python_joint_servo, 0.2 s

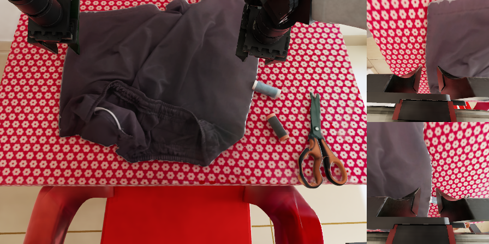R joints 32 126 99 -44 19 42, 421 -175 40, 44 -12 -89, -22 -97 2, 44. L joints -20 130 106 -47 -5 -15, 459 244 37, 34 -2 -94, -7 -100 0, 45. Camera 44 7 552, 40 -3 -92, -4 -100 2
right.servo_j([0.563, 2.203, 1.730, -0.763, 0.340, 0.729])
right.gripper.move(0.044)
left.servo_j([-0.342, 2.272, 1.847, -0.817, -0.093, -0.256])
left.gripper.move(0.045)

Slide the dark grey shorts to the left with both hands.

right.servo_j([0.565, 2.217, 1.680, -0.701, 0.338, 0.731])
left.servo_j([-0.341, 2.280, 1.801, -0.770, -0.091, -0.255])
left.gripper.move(0.044)
